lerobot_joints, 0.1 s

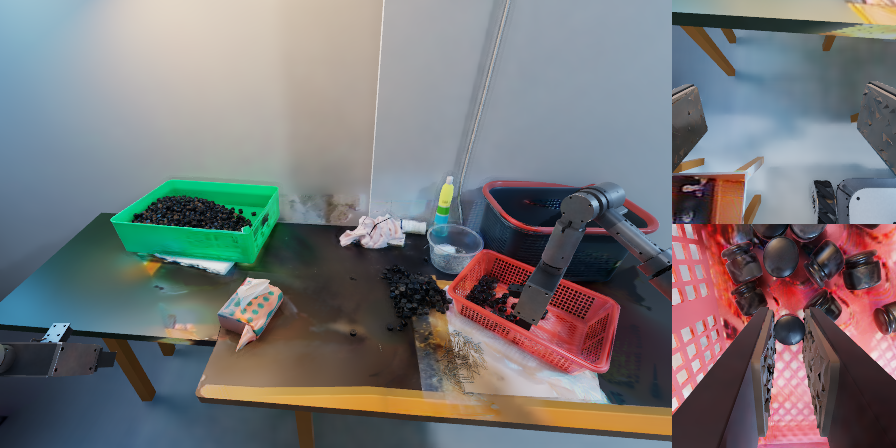R joints 128 -61 -98 -85 57 111 -18, 541 -416 33, -1 -1 -100, 72 -69 0, 13. L joints 95 112 -87 -137 6 95 -11, 429 454 79, 55 2 -83, 1 -100 -2, 78. Torso joints 114. Base. Camera 80 0 606, 83 0 -55, 0 -100 0
{"right_j1.pos": 128.4, "right_j2.pos": -61.2, "right_j3.pos": -97.8, "right_j4.pos": -85.2, "right_j5.pos": 56.8, "right_j6.pos": 111.3, "right_j7.pos": -17.7, "right_grip.pos": 16, "left_j1.pos": 94.6, "left_j2.pos": 111.8, "left_j3.pos": -87.4, "left_j4.pos": -136.7, "left_j5.pos": 6.3, "left_j6.pos": 94.7, "left_j7.pos": -10.9, "left_grip.pos": 100, "t1.pos": 114.0, "forward.pos": 0.0, "left.pos": 0.0, "turn_left.pos": 0.0}

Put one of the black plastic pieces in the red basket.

{"right_j1.pos": 128.4, "right_j2.pos": -61.1, "right_j3.pos": -97.8, "right_j4.pos": -85.2, "right_j5.pos": 56.8, "right_j6.pos": 111.3, "right_j7.pos": -18.0, "right_grip.pos": 42, "left_j1.pos": 94.6, "left_j2.pos": 111.8, "left_j3.pos": -87.4, "left_j4.pos": -136.7, "left_j5.pos": 6.3, "left_j6.pos": 94.7, "left_j7.pos": -10.9, "left_grip.pos": 100, "t1.pos": 114.0, "forward.pos": 0.0, "left.pos": 0.0, "turn_left.pos": 0.0}
